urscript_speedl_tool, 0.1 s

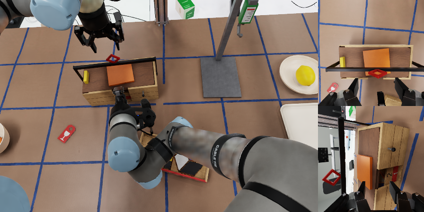R -164 654 345, -18 54 82, 11 84 -52, 50. L -198 533 457, 0 100 0, 99 0 11, 72. Camera 798, -4 91 42, 100 5 0

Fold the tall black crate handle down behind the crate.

speedl(in_tool([0.000, 0.000, 0.008, 0.00, 0.00, 0.00]), a=5) # right
rq_move(111) # right
speedl(in_tool([0.003, 0.008, 0.001, 0.00, 0.00, 0.00]), a=5) # left
rq_move(47) # left
